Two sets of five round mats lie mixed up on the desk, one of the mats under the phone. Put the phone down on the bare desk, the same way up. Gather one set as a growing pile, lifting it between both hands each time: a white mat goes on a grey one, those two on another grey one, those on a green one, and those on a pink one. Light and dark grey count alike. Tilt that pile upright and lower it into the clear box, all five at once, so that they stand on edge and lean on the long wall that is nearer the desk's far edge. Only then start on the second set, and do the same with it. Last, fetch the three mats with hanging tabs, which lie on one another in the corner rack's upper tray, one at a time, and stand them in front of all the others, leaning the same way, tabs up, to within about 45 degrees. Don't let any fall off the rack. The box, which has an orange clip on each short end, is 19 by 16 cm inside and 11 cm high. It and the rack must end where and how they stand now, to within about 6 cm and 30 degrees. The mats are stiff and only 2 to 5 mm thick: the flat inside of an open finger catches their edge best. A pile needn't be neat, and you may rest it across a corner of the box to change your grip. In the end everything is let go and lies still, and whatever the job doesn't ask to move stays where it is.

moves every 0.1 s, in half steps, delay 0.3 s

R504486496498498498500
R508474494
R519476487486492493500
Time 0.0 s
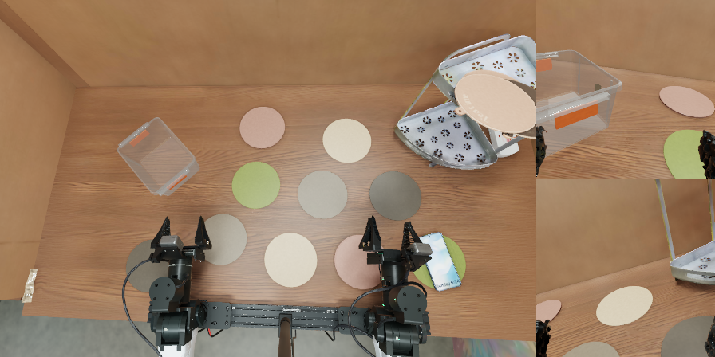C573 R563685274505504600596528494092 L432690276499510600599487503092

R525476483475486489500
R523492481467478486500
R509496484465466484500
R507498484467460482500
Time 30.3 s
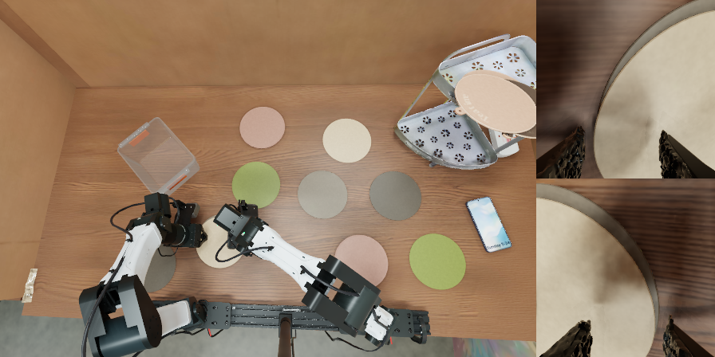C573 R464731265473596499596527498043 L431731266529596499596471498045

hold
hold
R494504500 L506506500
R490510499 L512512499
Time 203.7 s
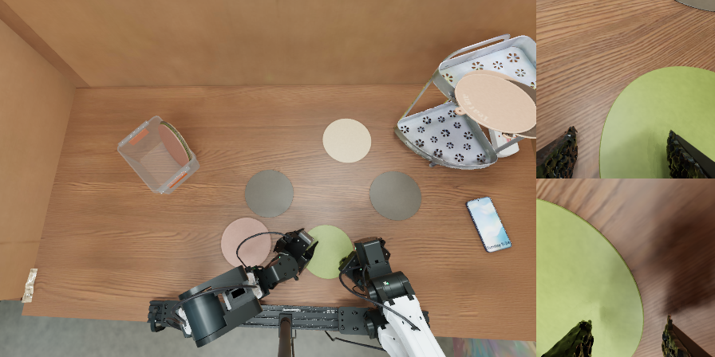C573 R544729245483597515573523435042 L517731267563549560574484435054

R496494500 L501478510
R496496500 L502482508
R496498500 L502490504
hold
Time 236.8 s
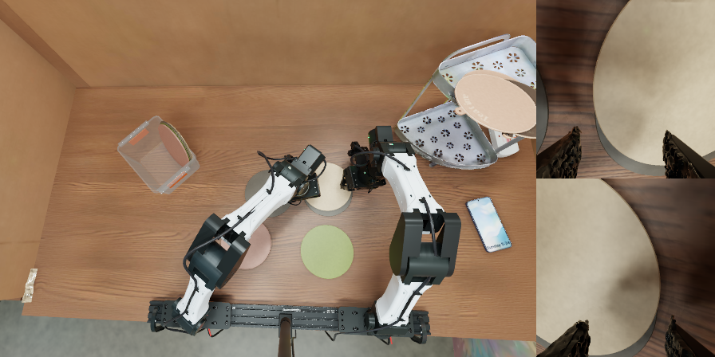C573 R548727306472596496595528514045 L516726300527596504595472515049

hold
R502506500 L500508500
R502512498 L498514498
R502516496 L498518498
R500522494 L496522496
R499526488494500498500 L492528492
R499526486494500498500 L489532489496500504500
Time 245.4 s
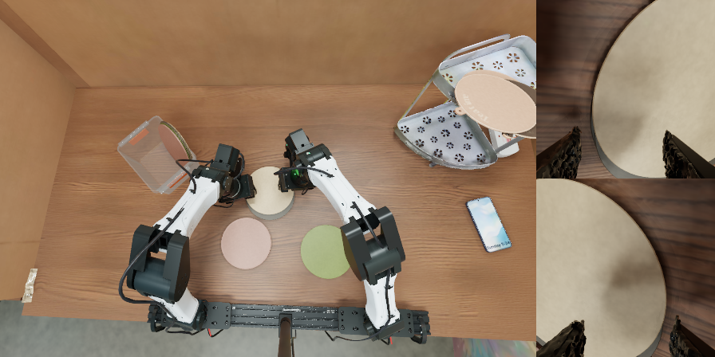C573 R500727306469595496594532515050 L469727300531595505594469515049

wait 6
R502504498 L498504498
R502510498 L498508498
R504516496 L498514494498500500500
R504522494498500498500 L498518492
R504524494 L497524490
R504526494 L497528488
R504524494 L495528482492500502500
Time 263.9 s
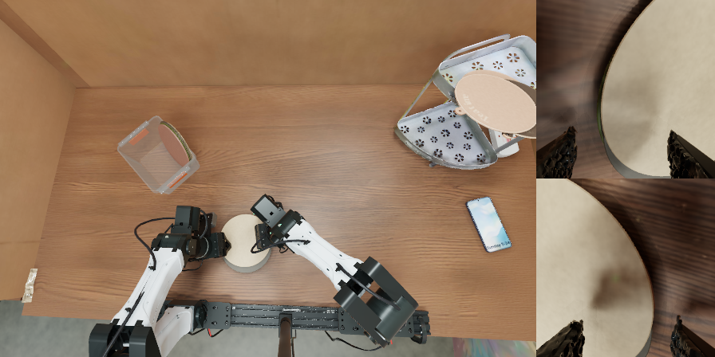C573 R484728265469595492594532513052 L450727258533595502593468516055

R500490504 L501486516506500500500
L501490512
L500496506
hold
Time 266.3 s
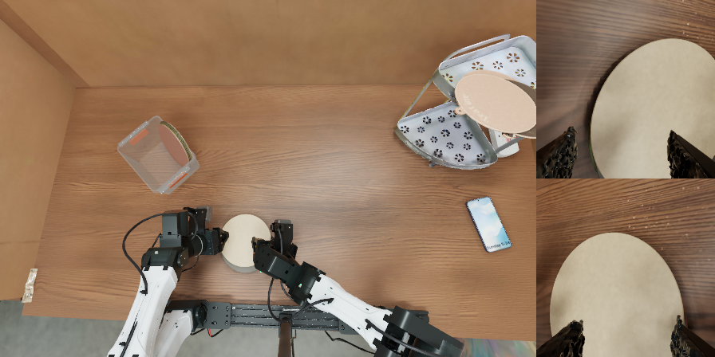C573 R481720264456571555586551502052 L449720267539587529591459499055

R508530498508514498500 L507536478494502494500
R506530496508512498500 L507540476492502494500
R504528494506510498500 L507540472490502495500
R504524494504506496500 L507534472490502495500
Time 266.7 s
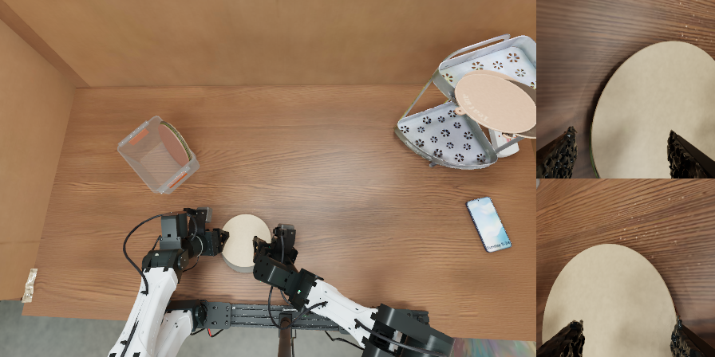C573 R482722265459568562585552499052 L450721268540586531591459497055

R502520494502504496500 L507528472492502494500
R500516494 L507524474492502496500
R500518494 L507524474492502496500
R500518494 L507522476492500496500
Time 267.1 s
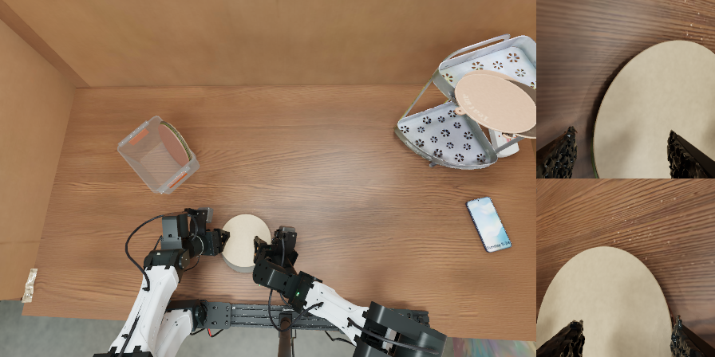C573 R482723265461566565585552498052 L450723268541586531591458497055

R500514494 L507522476492500496500
R500508496 L505518480492500496500
L503510488
L502506494
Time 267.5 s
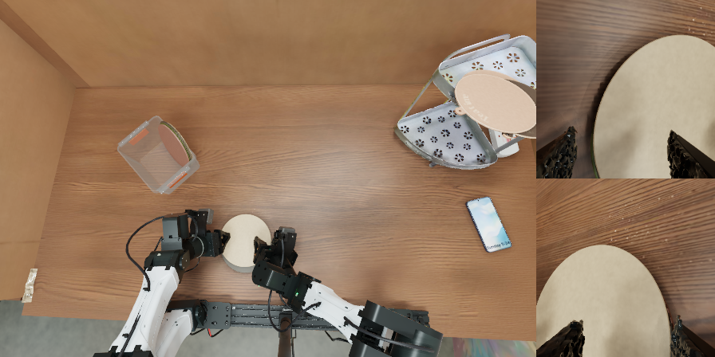C573 R482725264463566565586551498052 L450725265542586529590457497055

L502502498
hold
hold
hold
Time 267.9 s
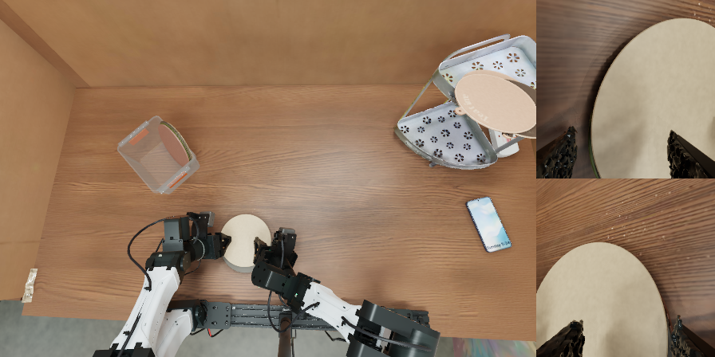C573 R482725264463566565586551497052 L451726264543586527590456498055

R502506498 L500506498
R504510498 L500510496
R510516495 L500514492
R510518493498500496500 L499514490496500500500
R508514496 L500510492
R504508498 L498506496
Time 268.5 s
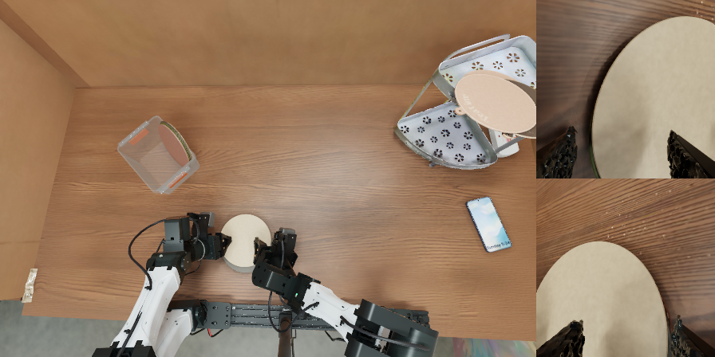C573 R483727264463566565586551498052 L451728264543586527590456498055

R504504498
hold
hold
hold
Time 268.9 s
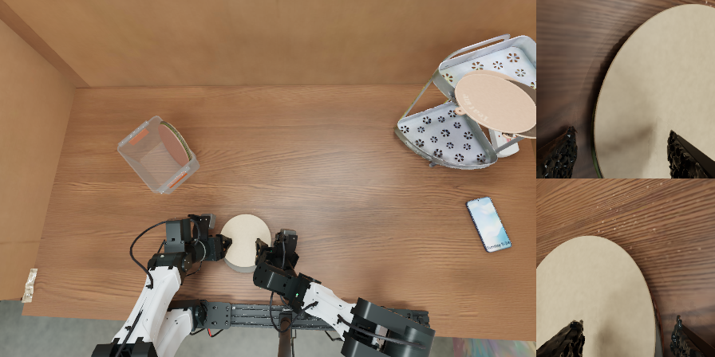C573 R483728263463567565587550497052 L450729263543587526590456499055

R498508500 L504506500
R492514500 L508512500498498500500
R492514498 L510512497
R490510499 L512510495
R488512499 L512510493
R486514499 L514512491494496502500
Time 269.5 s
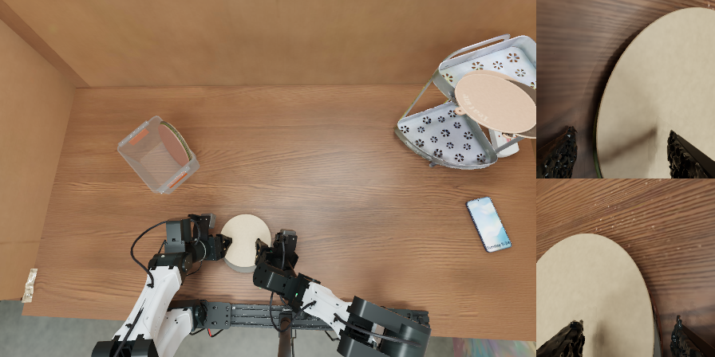C573 R483729264464566566586550498052 L451730264543586528590456498055

R480514497494498502500 L515512489492498500500
R474512495492496504500 L515510487492500498500
R466512492490492507500 L521510485492502494500
R459510490489488511500 L527508483491506490500
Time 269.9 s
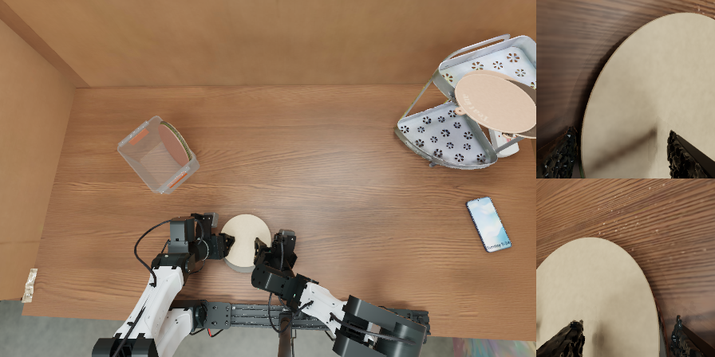C573 R482729265464564568586551497052 L453730265544585529589455498055

R447496489489484517500 L535498484493508484500
R431480486485480521500 L545488484493512478500
R421458480485478527500 L549476485495514476500
R407436477486476533500 L556464489497514472500
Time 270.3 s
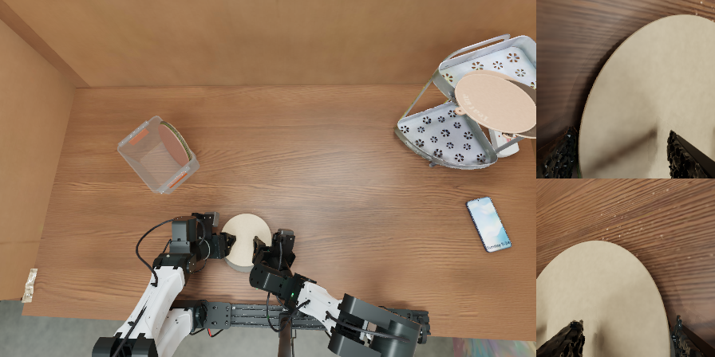C573 R481729266465563570586551497052 L453730265543585529589455498055

R407422475486476533500 L556452491499514474500
R407408475488476535500 L556442493501514474500
R407398479490478539500 L552432503505514474500
R407388485494480540500 L549422516511514473500
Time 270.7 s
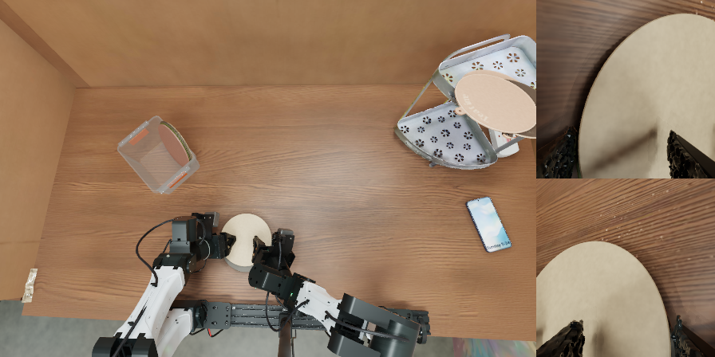C573 R482729265466566567588548497052 L454730263544586526589455499055

R407356491496482540500 L543388524515516473500
R407364491496482540500 L543398526515514473500
R408378493498482542500 L544414532521514473500
R412366495498482540500 L543398526519516473500
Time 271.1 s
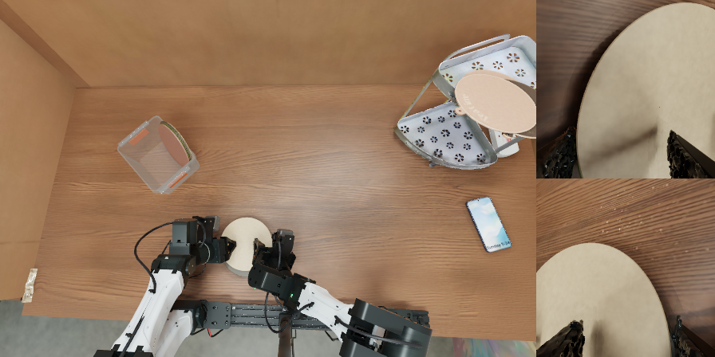C573 R482724263466568565588547497052 L454724260544587522589455500055

R413374492496482538500 L545406520515516471500
R414378494498484542500 L545414528519516473500
R408362503498482542500 L534398532517516473500
R410372499498482540500 L535406522513516471500
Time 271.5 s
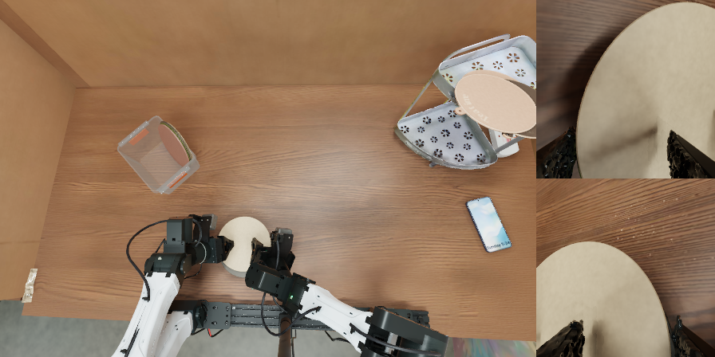C573 R481718264465568564588548497052 L453718262543587524590455499055

R412376501500482542500 L540416530519516471500
R412360503500480538500 L535402526517518471500
R416370500498480536500 L539410518513518471500
R418374500500482540500 L541420526517518471500
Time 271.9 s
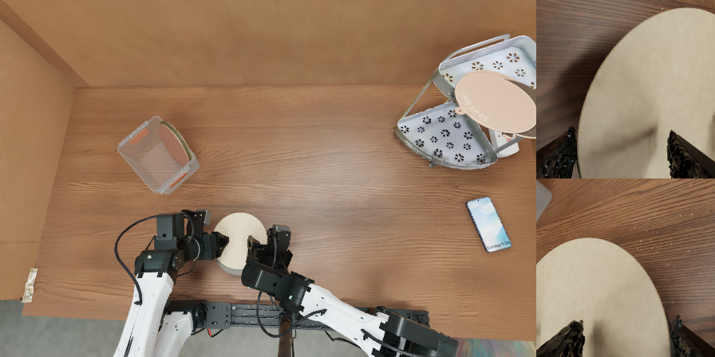C573 R478712265463567564587550497052 L451712264543587525590456498055

R408362507500482540500 L528404533515518471500
R410372503498480536500 L529414523511516471500
R414380502500482538500 L535422528517516473500
R408374507498480536500 L526408531515516471500
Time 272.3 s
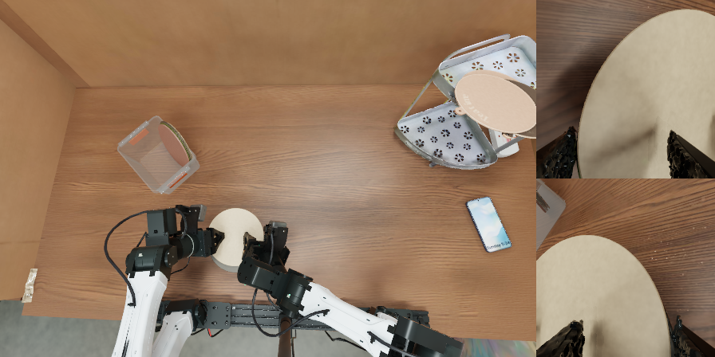C573 R475705267463568564586550497052 L448705266543587524590456498055

R412384499496478534500 L529416523511514471500
R395386513498478536500 L510416546517512473500
R385408520496478534500 L503430550515514473500
R387422514494476532500 L504438546513514471500
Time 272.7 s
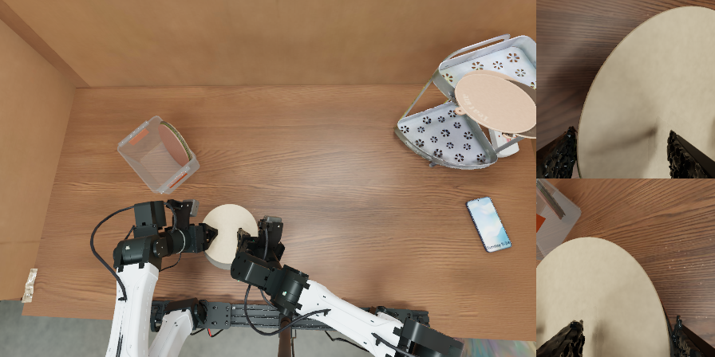C573 R471696271460565565584554498052 L443698270543587525590456498055

R383434516494476532500 L501444552515514473500
R377440518494476534500 L497448556517512473500
R385444514494476532500 L503452552517510473500
R384442512494474534500 L503454552517510473500
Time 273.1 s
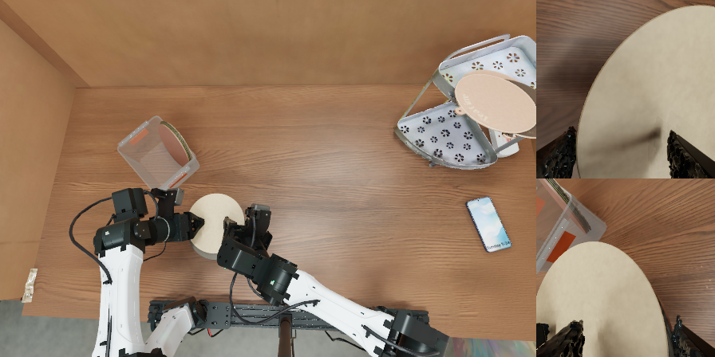C573 R462693277458563565582557498052 L434696276542587525590457499055

R379434514496474536500 L497452556515510473500
R386432510496474534500 L505452554517510473500
R384432510496474534500 L503456556515510473500
R378430512496474534500 L497456558515510475500
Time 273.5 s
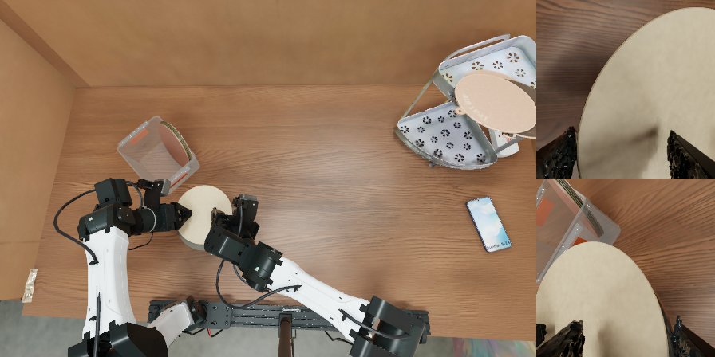C573 R454694283455562564580560498052 L426695282542587525590457501055

R386430508496474534500 L505458554515510475500
R386432506496472534500 L503460556515510475500
R382432508496472534500 L497460560515508475500
R388430502496474532500 L505460556515508475500
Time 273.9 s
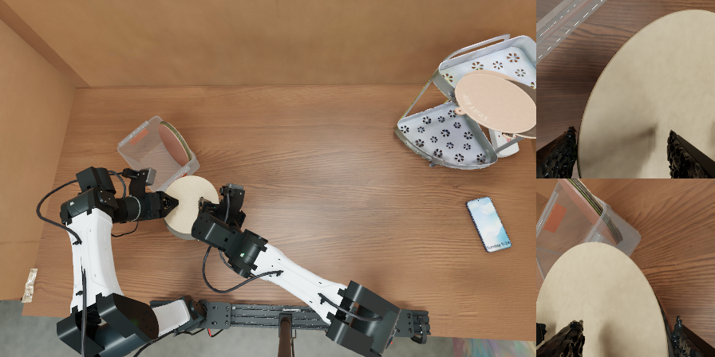C573 R444695290453560564578563498052 L416695289542587526590456501055

R386432500496472532500 L503462558515508475500
R382432502496472532500 L499460562513508477500
R390432498496474532500 L507462560515508477500
R390436496494472532500 L505466560513508477500
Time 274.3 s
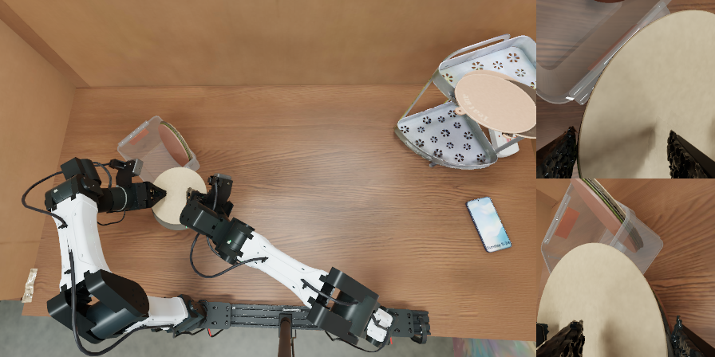C573 R435695297450559564575566498052 L407695295542587526590456501055

R384434498494472532500 L499464564513508477500
R392432494494472534500 L507464560515506477500
R395440489494472534500 L511474558513506477500
R397444487496474532500 L513478555511506477500
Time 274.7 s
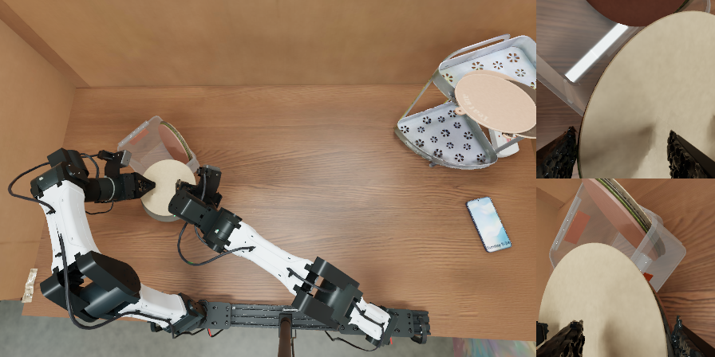C573 R426695304447557563573569499052 L398694302542587526590456502055

R401448485496474532500 L517486555513506477500
R413452476496474530500 L528494545511506477500
R441448479497480526500 L530496533511506483500
R463442488501486522500 L521494527511504489500
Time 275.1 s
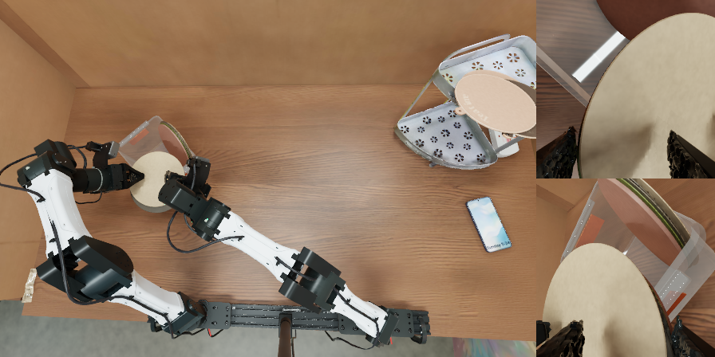C573 R420697308445555563570571499052 L391696307542587527590456502055

R480440497503490520500 L511490519510504495500
R494450504503494514500 L503492510506504496500
R506456508503496510500 L494494506504502498500
R515458511502498508500 L490496507504502502500
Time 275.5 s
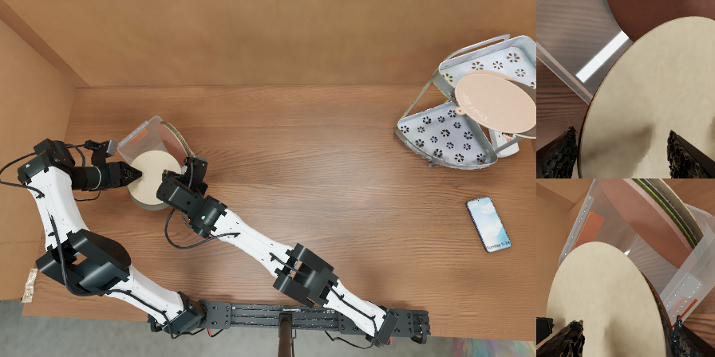C573 R418698309444554563569573499052 L389698308542586528590456502055

R519454515504500508500 L488492507
R514448509504500508500 L488490507
R516442509504500508500 L486490505502502504500
R518436507505500510500 L482488503
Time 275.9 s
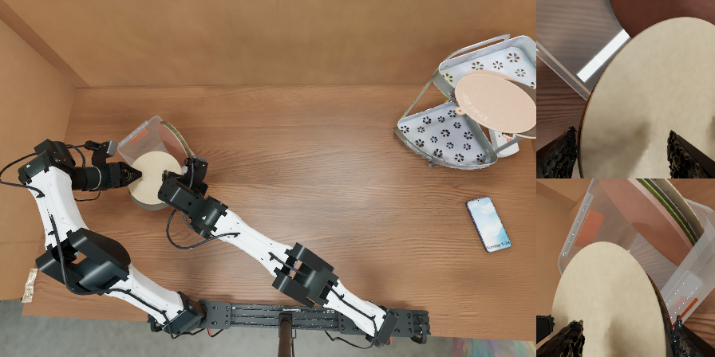C573 R418702309444555562569572499052 L388699308542586528590456501055

R520436505504498508500 L480488501500500502500
R522438505504498508500 L476490499
R522440505504498508500 L478490499
R518440507504498508500 L482490503
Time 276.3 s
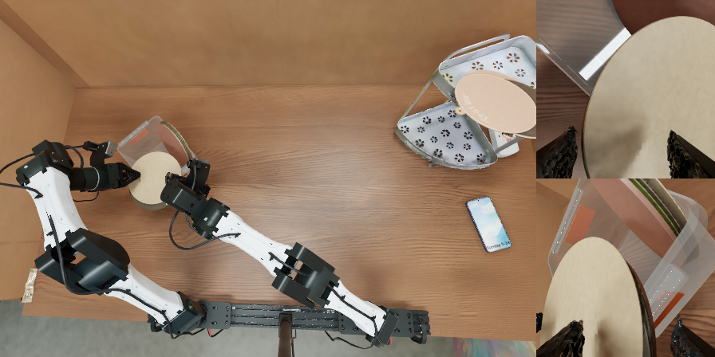C573 R420703308445556562570571498052 L387699308542586528590456502055

R512440509504498508500 L486490505
R511438511505498510500 L490490507
R509438514505498510500 L492492506
R509436514505498510500 L492492506
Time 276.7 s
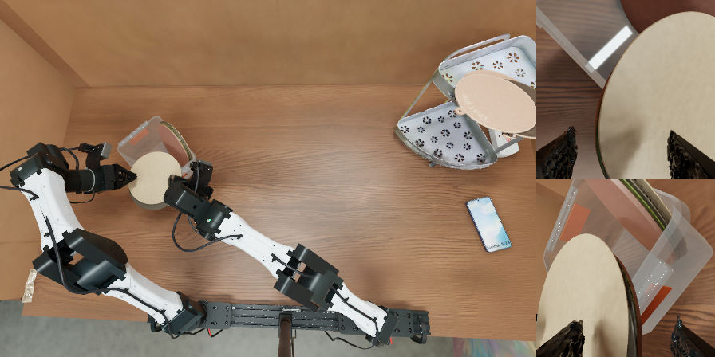C573 R421703307445556562571571498052 L385699307542586528589455502055

R509436514507498510500 L492492506
R507442512506500508500 L494492504
R504462506504498506500 L496496502
R500490500
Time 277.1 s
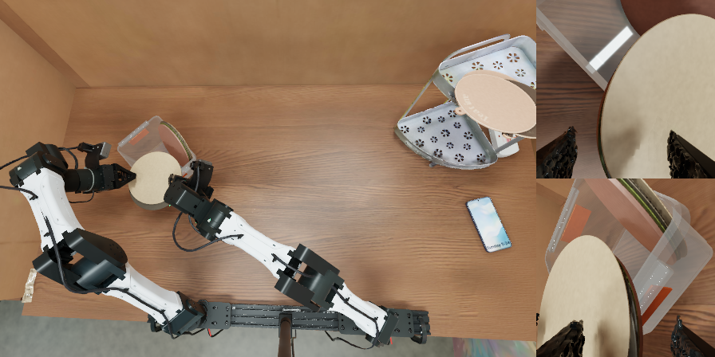C573 R422698308444554563569573499052 L385698307542586528590456501055

R498508498
R500514498
R500512500
R500510500
